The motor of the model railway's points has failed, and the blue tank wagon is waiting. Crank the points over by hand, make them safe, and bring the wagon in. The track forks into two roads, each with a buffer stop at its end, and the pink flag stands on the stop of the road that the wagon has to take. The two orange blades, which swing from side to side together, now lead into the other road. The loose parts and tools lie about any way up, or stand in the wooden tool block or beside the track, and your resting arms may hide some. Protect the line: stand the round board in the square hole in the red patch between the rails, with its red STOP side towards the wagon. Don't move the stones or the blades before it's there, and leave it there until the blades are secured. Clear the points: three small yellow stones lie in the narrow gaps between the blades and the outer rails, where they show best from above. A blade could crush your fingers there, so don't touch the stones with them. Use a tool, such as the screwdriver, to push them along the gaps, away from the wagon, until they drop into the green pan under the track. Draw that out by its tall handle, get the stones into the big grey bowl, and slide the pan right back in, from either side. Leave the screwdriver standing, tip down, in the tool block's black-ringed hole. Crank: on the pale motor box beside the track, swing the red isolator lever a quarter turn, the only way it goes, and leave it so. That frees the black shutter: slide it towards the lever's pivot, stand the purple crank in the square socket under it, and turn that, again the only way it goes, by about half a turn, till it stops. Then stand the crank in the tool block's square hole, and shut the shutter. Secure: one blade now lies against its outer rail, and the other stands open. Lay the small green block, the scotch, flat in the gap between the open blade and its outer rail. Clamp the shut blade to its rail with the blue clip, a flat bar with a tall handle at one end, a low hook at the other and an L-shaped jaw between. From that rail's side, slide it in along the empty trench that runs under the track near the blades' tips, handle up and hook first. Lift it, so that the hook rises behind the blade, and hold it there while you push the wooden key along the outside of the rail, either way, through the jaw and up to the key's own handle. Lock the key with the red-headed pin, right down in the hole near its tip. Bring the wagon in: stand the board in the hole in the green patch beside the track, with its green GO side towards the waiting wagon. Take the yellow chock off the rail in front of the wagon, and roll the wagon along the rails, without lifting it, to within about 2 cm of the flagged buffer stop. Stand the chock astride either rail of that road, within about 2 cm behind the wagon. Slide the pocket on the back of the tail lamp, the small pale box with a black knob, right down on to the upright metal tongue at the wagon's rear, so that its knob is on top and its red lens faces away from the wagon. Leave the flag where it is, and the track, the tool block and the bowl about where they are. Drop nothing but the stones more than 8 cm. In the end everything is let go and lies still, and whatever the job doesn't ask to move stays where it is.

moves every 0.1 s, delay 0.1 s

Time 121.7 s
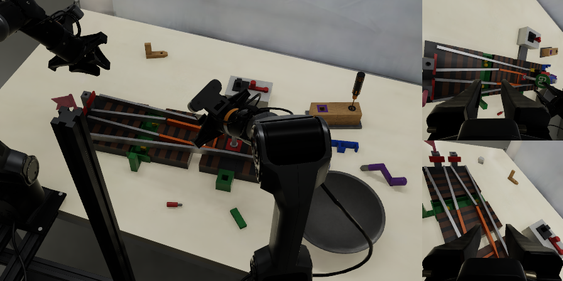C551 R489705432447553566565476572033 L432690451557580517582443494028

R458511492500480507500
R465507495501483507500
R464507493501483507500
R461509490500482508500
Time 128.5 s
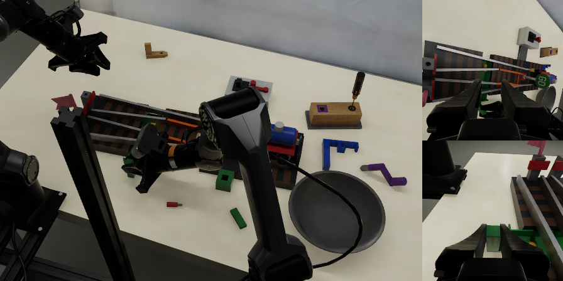C551 R446730414413545520523502597018 L432690451557580517582443494028

R491494462
R491493462498500502490
R490492461498500502490
R490492461498500503490
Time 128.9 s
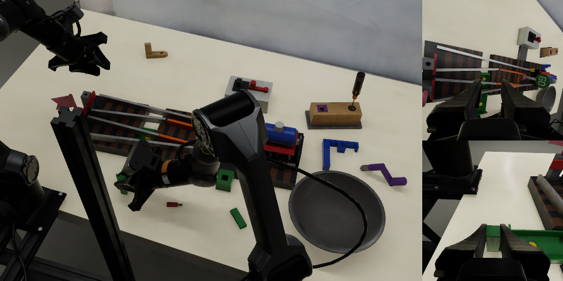C551 R443730402413546519523504597018 L432690451557580517582443494028

R491492462498500503490
R491492462498500503490
R491492462498500503490
R493489470
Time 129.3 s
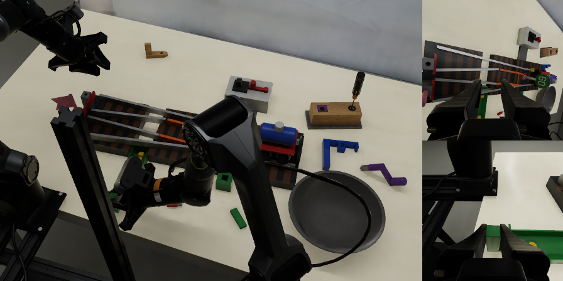C551 R440729390413546517523507597018 L432690451557580517582443494028

R495485478
R497475488
R499467495
R501460503
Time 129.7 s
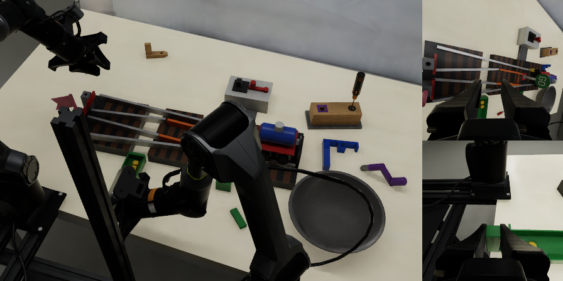C551 R439724383413545517523508597018 L432690451557580517582443494028

R503457506
R502469504
R500482503
R500492501
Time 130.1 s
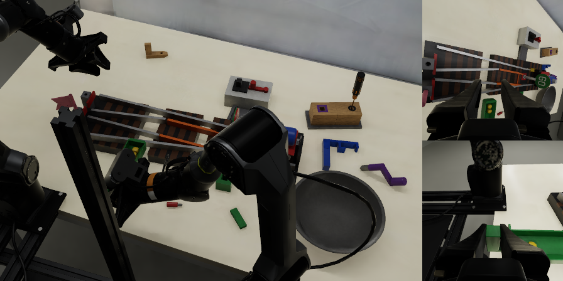C551 R439713384413545517524509597018 L432690451557580517582443494028

R500494501
R499493501
R499493501
R499494501
